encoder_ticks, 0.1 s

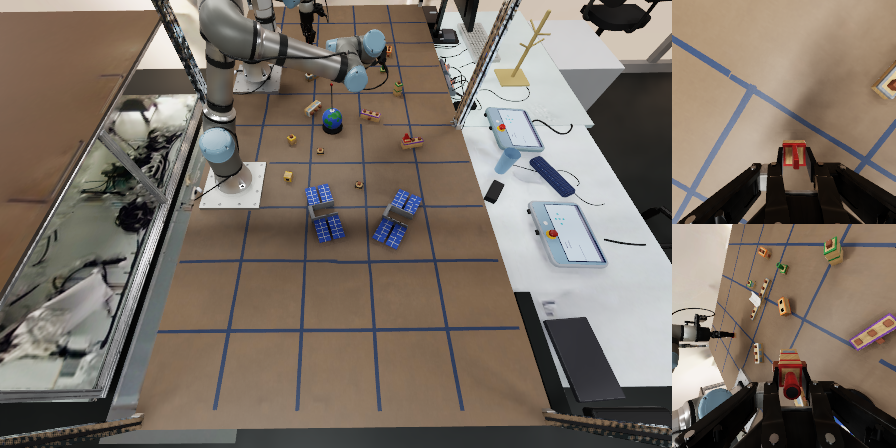R joints 104 -70 95 -114 -48 -14, 510 72 230, -17 66 -73, 39 -64 -66, 31. L joints -28 -88 -140 -42 90 29, 278 615 63, 0 0 -100, 54 -84 0, 30. Camera 434 -1131 991, -1 49 -87, 100 -1 -1
3234,1248,3126,755,1503,1891,31,1734,1050,454,1565,3071,2381,30

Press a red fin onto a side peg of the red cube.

3240,1244,3131,753,1521,2005,0,1734,1050,454,1565,3071,2381,0
